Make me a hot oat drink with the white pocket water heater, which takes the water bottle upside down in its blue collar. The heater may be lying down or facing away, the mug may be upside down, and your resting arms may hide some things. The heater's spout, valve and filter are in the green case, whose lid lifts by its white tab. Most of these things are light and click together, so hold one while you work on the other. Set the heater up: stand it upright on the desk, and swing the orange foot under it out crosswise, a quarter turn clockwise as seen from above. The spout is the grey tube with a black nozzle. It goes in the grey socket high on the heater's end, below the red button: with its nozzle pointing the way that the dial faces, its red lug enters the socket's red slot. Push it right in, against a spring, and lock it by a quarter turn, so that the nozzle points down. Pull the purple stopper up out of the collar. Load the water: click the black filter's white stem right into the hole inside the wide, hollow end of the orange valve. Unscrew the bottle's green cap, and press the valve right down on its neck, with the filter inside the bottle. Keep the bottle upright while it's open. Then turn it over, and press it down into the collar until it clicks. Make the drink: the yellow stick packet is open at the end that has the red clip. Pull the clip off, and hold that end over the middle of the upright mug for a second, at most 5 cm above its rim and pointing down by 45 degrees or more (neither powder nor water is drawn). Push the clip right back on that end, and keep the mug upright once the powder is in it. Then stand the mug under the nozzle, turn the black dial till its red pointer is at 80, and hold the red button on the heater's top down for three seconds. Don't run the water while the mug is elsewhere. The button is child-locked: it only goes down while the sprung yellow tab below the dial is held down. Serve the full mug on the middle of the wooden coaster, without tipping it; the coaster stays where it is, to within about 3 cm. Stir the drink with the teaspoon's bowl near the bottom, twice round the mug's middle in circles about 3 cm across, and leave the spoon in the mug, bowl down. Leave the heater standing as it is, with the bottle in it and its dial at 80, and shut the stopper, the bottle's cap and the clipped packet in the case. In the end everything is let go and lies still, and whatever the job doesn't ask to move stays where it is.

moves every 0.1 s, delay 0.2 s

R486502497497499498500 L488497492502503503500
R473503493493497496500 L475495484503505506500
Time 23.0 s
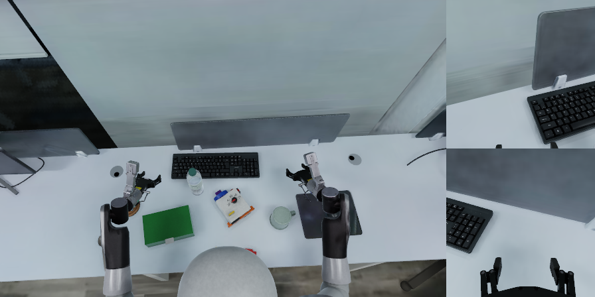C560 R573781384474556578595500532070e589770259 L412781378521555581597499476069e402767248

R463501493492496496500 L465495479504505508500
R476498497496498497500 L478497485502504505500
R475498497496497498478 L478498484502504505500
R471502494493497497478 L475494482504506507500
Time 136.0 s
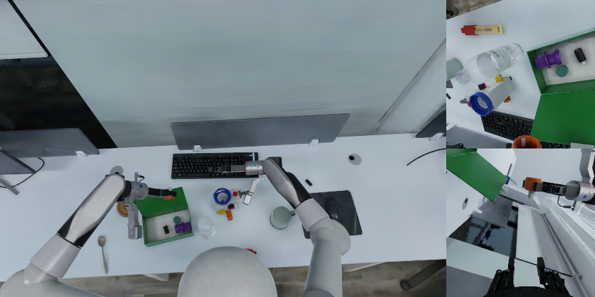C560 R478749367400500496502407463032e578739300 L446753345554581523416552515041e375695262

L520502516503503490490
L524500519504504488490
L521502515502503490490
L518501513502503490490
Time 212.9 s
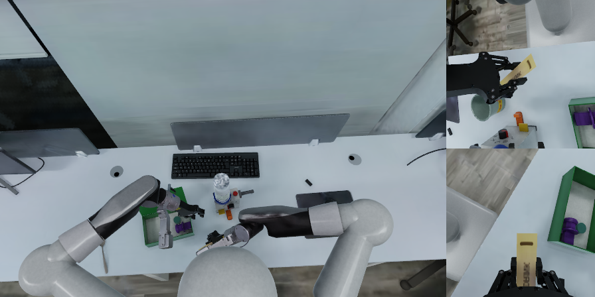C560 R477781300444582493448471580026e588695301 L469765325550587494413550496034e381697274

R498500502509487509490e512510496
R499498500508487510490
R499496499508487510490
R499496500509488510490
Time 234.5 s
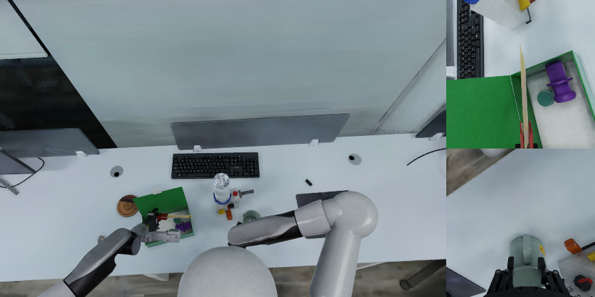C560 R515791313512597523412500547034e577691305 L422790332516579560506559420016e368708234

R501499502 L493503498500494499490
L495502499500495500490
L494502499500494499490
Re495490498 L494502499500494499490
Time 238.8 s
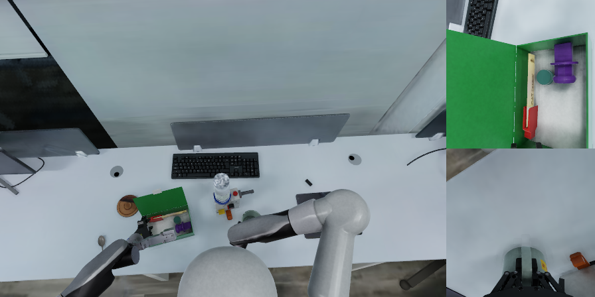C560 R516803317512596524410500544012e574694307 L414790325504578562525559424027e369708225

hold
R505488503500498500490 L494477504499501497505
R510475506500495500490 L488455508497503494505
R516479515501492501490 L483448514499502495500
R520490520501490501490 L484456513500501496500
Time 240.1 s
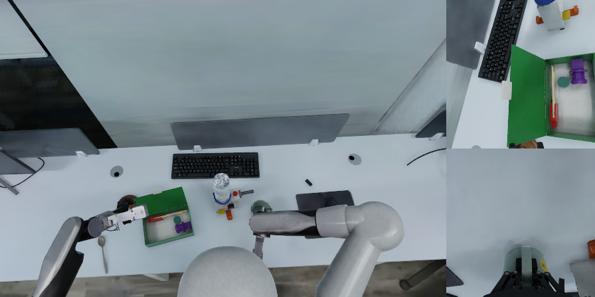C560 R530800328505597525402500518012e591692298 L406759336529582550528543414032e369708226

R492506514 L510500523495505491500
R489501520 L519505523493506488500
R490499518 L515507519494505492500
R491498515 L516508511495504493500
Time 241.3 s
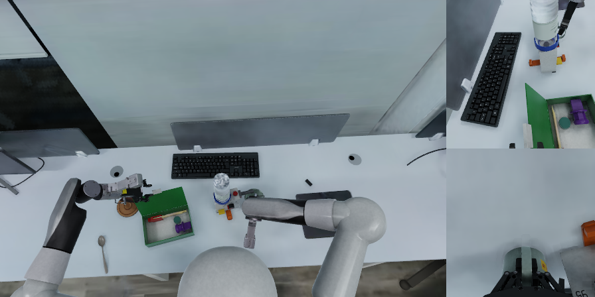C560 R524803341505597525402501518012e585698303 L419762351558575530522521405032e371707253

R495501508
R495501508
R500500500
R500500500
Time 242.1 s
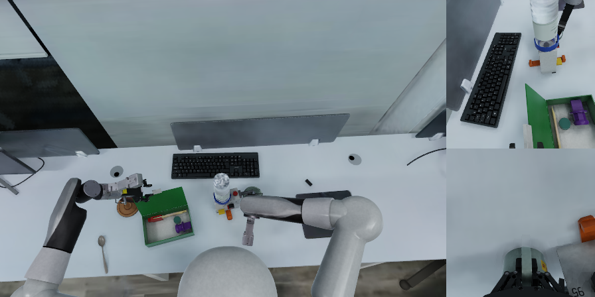C560 R522803344505597525402500518012e583698304 L420762351559575530522521405032e371707253

R500500501499500500522 L516525503500495500500
R500499501500500500519 L514522499498497500500
R499484497501500501505 L511510486503500501500
R498470493 L512502478510500503500
R498471497 L508503477508500503500
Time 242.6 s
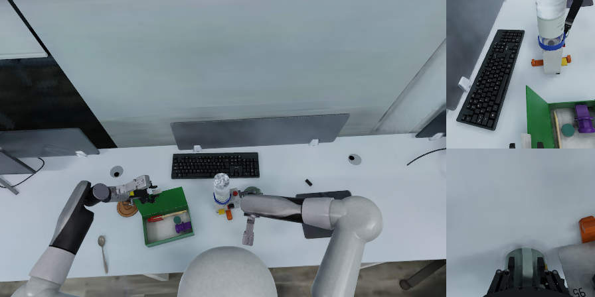C560 R523801342505597523402500518033e585697303 L426767350557574537526526407032e370708249

R499475496503503506505 L508504472508501503500
R501476493503505510500 L508505468512500504500
R502477493502505510500 L508505466511500503500
R503482494503505510500 L508509465510500503500
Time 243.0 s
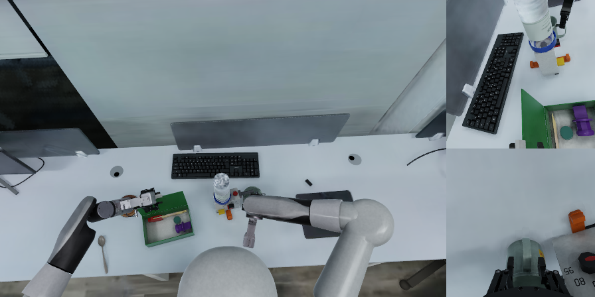C560 R522792339499597525402493521037e591694299 L429768342553570547525540412032e369708238

R503485494504506512500e528500478 L508512465512500504500
R503489495503505511500 L508514467511500503500
R504490495502505511500 L508518469511500503500
R504490495503506513500 L508522469512500503500
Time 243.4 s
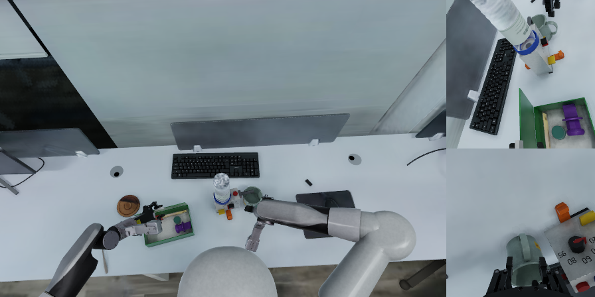C560 R523787336486595529406478527038e602694291 L432771330550564558522556420032e369706222

R505491496503506512500 L508522470509500502500
R505494496503506511500 L506525474509499503500e502488494
R503496497503507512500 L506528476512499504500e499490505
R503498497502506511500 L508531474509500503500
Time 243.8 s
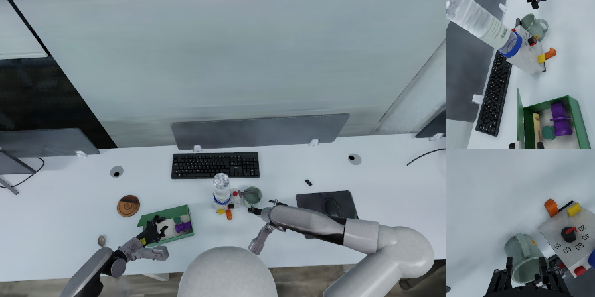C560 R524784334473590534414462533038e611697281 L434778321547554570519572433032e371704215

R504501498502506513500 L507533478508501502500
R503503499503508516500 L505535483510501503500
R504508499502509516500 L504537486509500503500
R504510500502509516500 L505535489508501503500
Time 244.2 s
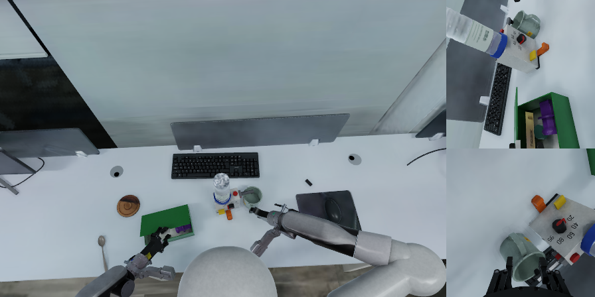C560 R525784333457580541429442539038e618703271 L436791313544541580515584448032e369706224

R502511500503509516500 L504533492507501503500
R501511498503510516500 L504533492507501502500
R497511496502511515500 L500518487503501501500
R495511495502511515500 L496504480
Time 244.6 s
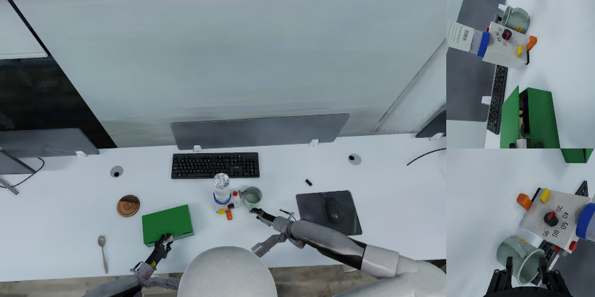C560 R525787334446566552450425544038e622709264 L436802311543533584512590458032e368711234

R490510492502511514500e499514502 L490495479
R488510490501512513500e497517508 L489494480
R483509487501513513500 L493496488
R482508487501513513500 L497499495
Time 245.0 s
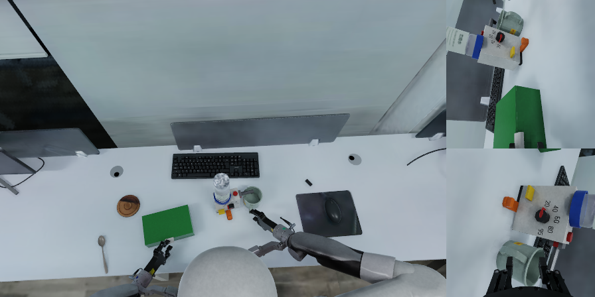C560 R521790332444552565475415547038e621714265 L433801304543534583511590457032e368712234

R480508486501511513500
R481508488501511513500
R482508490501512513500
R483507492501512513500
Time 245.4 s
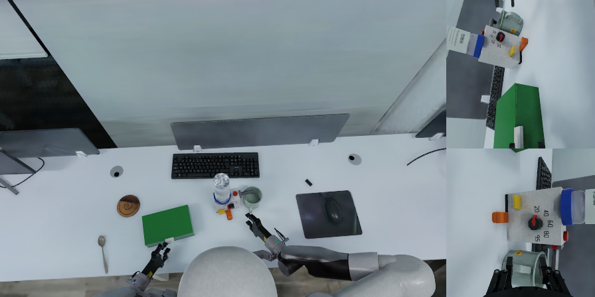C560 R516792329448541575498412547038e617723271 L433801303543534583512590457032e368711232

R484506494501512513500
R486505497501513513500
R487504500501513513500
R488503502502513513500
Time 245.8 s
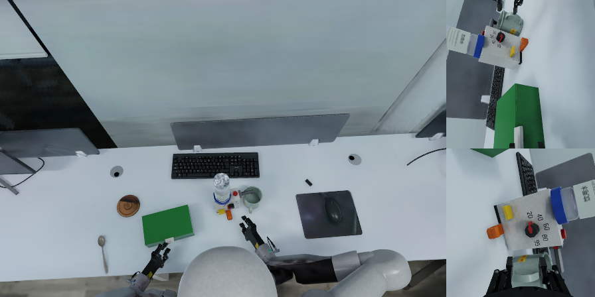C560 R511793328457530585523413542038e610737275 L433801303543534583512590457032e368710232

R489502505502513513500
R490503505502513513500e480541481
R491501505502512513500e481539476
R494504503500511511500
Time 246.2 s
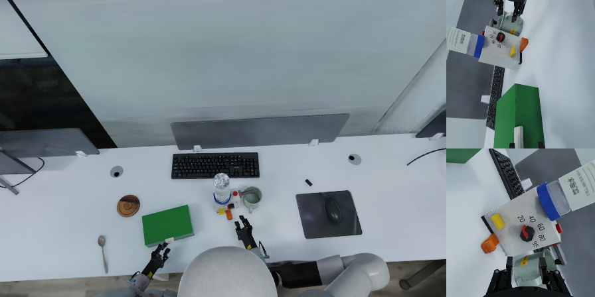C560 R507793331470518594549419531038e601753272 L433801303543534583512590457032e368710232

R494502503501509509500
R494500504501508508500e483525480
R494500505501509509500e481526475
R496503503501510509500
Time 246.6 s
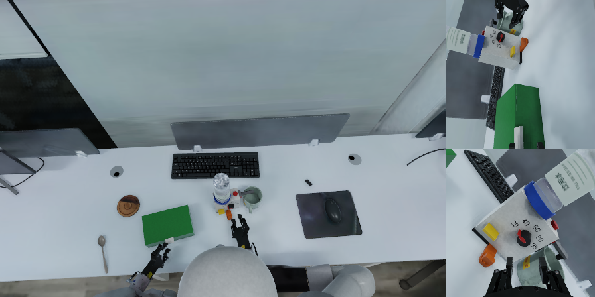C560 R505793332479514597561424524038e595763266 L433801303543534583512590457032e368710232

R497502502501506505500
R498500501
R500498502
hold
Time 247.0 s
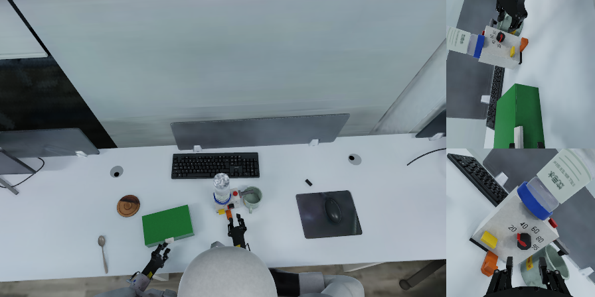C560 R503794333486512598569429518038e589769261 L433801303543534583512590457032e368710232

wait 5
R497501511
R495502519500501500500
R495500521500502500500e488509494
R495500515e490510488
R498504510
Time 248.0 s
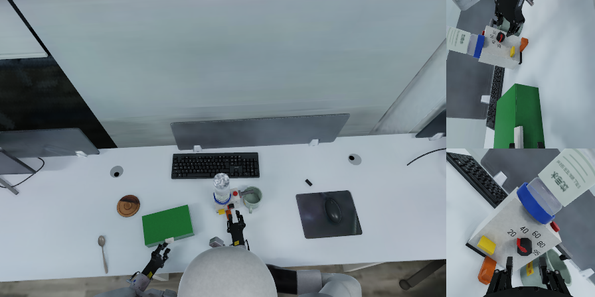C560 R502793340488511599568429516038e587770262 L433801303543534583512590457032e368710232

R499503509
R499501509
R499500508e494506491
R498501508e494507489
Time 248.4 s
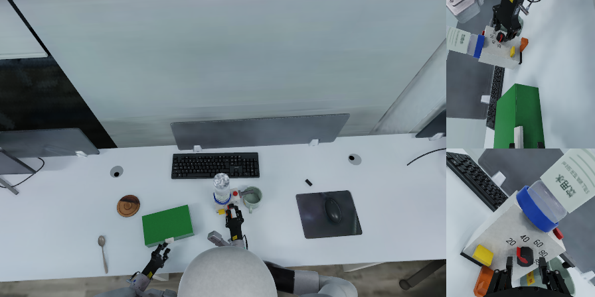C560 R501795343489512599568429517038e585772260 L433801303543534583512590457032e368710232

R500505506
R499503506
R499500504
R499499502500501501462
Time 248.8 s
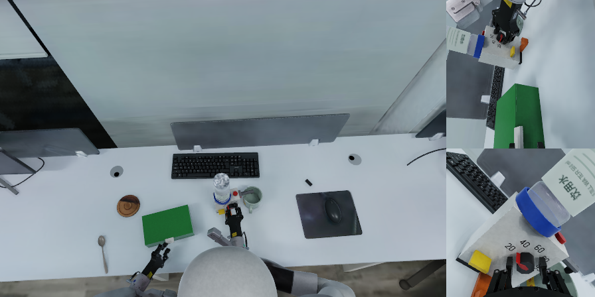C560 R501795346489512599568429516038e583773258 L433801303543534583512590457032e368710232

R499500501500500501462e497503495
R500500500500500500474
R500500500500500500477
R500500500500500500477
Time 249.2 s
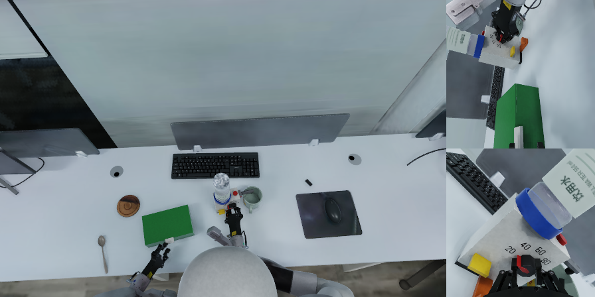C560 R501795346489512599569429516024e583774257 L433801303543534583512590457032e368710232

R500500499500500500477
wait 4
R500500500497500512490
R500500500494500524490
R501500500493500529490
R501500499494501529490
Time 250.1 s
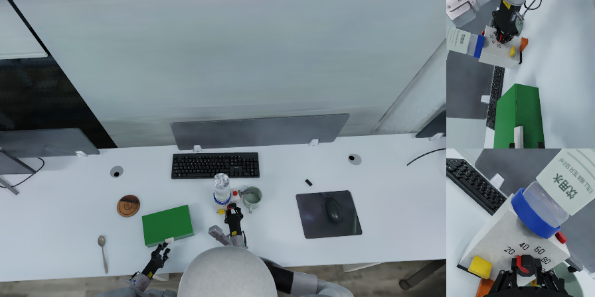C560 R500795346487514598580443519024e583774255 L433801303543534583512590457032e368710232

R501500499494501528490e502503481
R501500500493500528490
R501499500493500529490
R501499500494500528490
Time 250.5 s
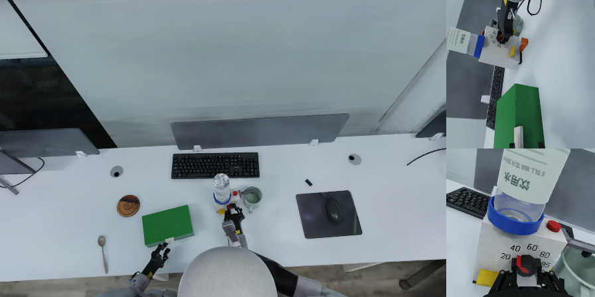C560 R500795346481516597596483522024e585774249 L433801303543534583512590457032e368710232

R502499500494501528490
R502499500494501528490
R502499500494501528490
R501499500494500528490e497502482
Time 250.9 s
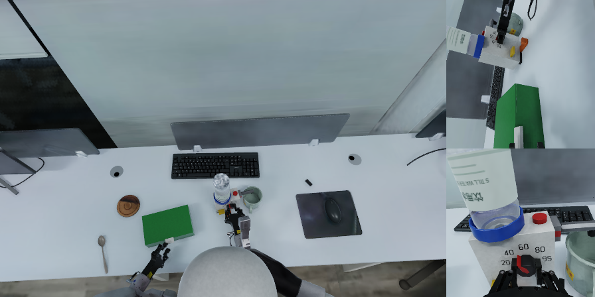C560 R500795346473516595593530521024e585775243 L433801303543534583512590457032e368710232

R501499501494500528490e496502482
R502499500493501529490
R502499500493501528490
R502500501494501528490
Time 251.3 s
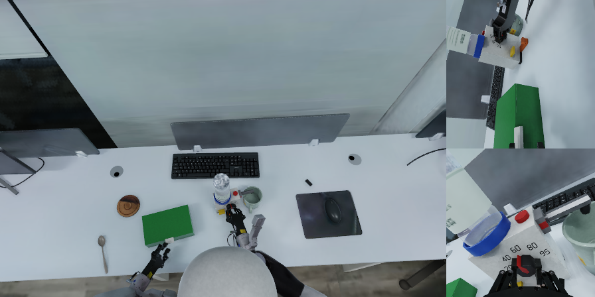C560 R500795346468513594575563517024e584775238 L433801303543534583512590457032e368710232

R501500501494501528490
R501500501494501528490
R502500501494501528490
R502500500494501528490
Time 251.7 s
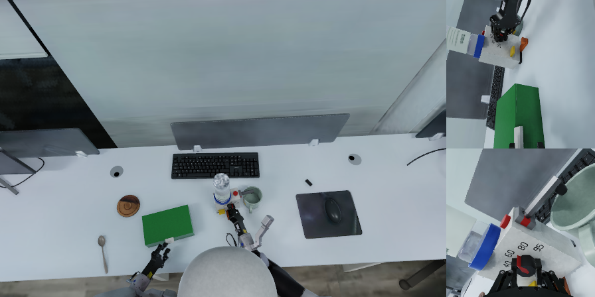C560 R500795346464507593538592508024e582776233 L433801303543534583512590457032e368710232

R502500500493501528490e484504482
R502500501493501528490e481504482
R502501501496501516490
R502501500499501504490
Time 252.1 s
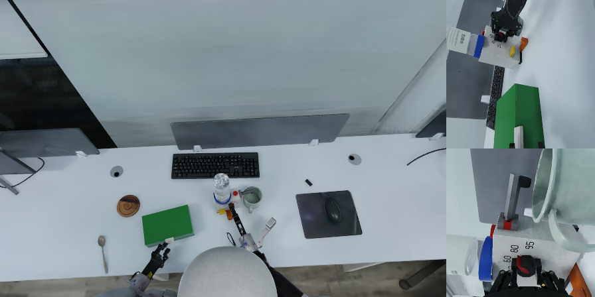C560 R499795346462501593501600500024e578777228 L433801303543534583512590457032e368710232

R502501500
R502501501
R502501501
R502501501
R502501501
R502501501
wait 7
R500500500500500500516 L505490496498500492500
R500500500500500500516 L511480492496499485500
R500500500500500500514 L511475492495499482500
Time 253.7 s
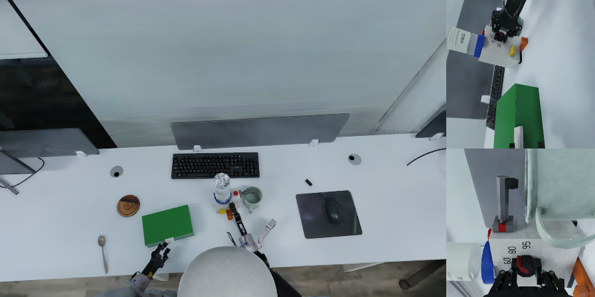C560 R500795346463500593499600499025e576777226 L434800302545533583516588456032e368709230

R497497499 L512474492495499482500
R503497485 L511475494495499483500
R509498472 L512475494495500482500
R513491475498496498500 L512477500496501482468
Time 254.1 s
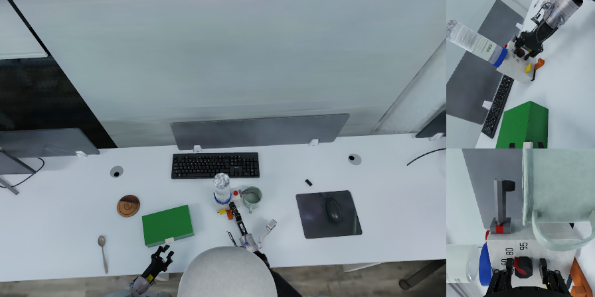C560 R501795345464500593499600499038e578776225 L440790298552527581538577449032e369706225

R514482486496493496500 L512479505497503482468e499499505
R515470500496490494500 L512483512499505483479e498505513
R513468508495489493500 L512491513499506486500
R510469510497491494500 L510494513500505490500
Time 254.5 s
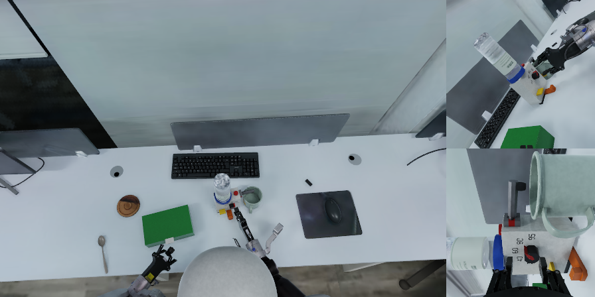C560 R507789339455510589505599492038e589770223 L445780300562515577556561443000e369705226

R508470511497490494461 L514493520500505488500
R508472511495488493461e522487520 L519492527499505485500
R507475510498492494473e514491515 L517494521500504489500
R504481508498494495493 L521497518499498493500
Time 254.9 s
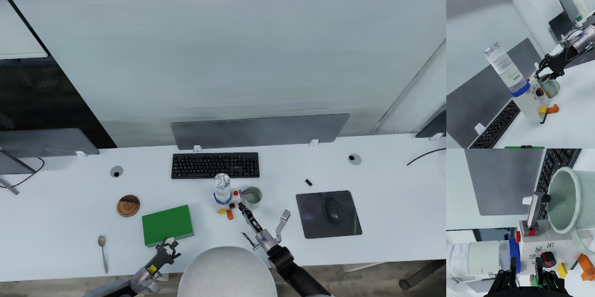C560 R511779343444521580516598485003e599765230 L450778308568505573562549439000e368711233

R501486507495492494500 L526500521496493494500
R502483509495491494500 L533499519495493493500
R501484510495491493500 L534501517494490495500
R500487511494490492500 L535503516493488496500
